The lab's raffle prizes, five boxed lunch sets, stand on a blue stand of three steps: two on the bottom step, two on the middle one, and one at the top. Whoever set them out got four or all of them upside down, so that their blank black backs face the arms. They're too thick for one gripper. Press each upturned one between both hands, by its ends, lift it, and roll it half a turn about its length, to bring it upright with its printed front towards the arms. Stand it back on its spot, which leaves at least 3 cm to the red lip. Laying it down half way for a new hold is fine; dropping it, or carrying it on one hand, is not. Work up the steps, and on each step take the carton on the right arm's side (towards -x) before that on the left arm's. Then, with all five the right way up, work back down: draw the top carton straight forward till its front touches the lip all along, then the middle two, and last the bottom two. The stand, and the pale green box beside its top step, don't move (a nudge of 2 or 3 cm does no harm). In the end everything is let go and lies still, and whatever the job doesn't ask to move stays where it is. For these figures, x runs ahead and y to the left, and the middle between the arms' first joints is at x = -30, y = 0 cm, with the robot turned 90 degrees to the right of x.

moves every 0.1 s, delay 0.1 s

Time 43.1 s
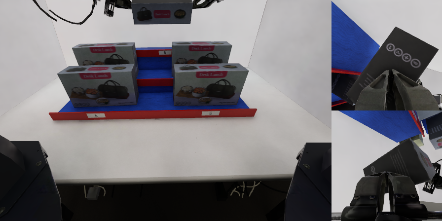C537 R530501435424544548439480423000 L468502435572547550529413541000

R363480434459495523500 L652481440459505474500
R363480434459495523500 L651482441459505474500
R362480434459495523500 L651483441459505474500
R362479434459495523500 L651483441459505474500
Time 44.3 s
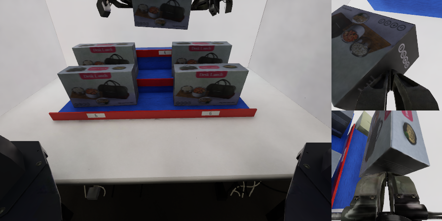C537 R530502435424543548508432573000 L469499437573545551433558546000

R364511464476489515500 L652523466473513484500
R364521466486483510500 L653530467483518489500
R365524465494480506500 L652531467491522493500
R366523460499477503500 L653528462496526496500
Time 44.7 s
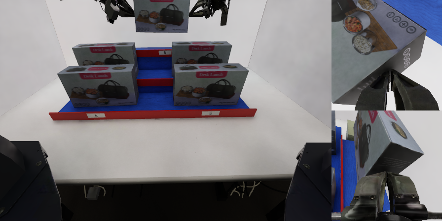C537 R530510443424543549531457585000 L468509445573546551439578516000

R366521456501475501500 L654526457498528498500
R366512451502475501500 L654517452499528498500
R367505448502475501500 L654509449499528498500
R375501449503476499500 L646505450500527500500
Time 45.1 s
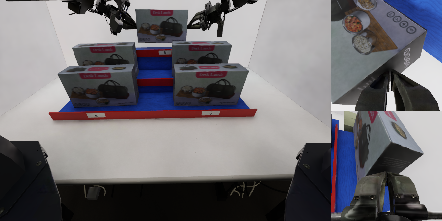C537 R529521447424544548530459586000 L468520449572547550439578514000

R383501452503478498500 L638504452500526501500
R413500465503483495500 L609505463500520503500
R443503480503489494500 L581506475500515505500
R476504491503494493500 L552507484499510506500
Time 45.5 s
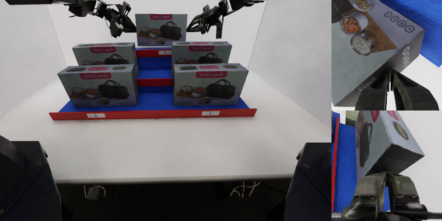C537 R529524447426548547526456586000 L467524449570551550435574515000

R503505502503499492500 L523505493500505507500
R510501504503500494500 L511502496500503505500
R516499506502502496500 L500499499500500502500
R518494505502502497500 L497492499
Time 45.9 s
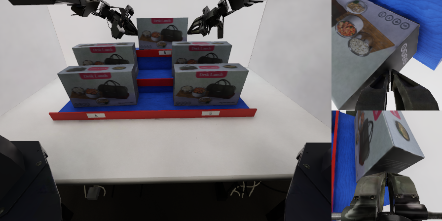C537 R530527447430553548523453585000 L468527448567557549429569517000

R520489503502503498500 L494488498500499500500
R520485503510497492500 L491483496511508511500
R519482503518491486500 L489477495522518523500
R518477503526485480500 L487472495532527532500
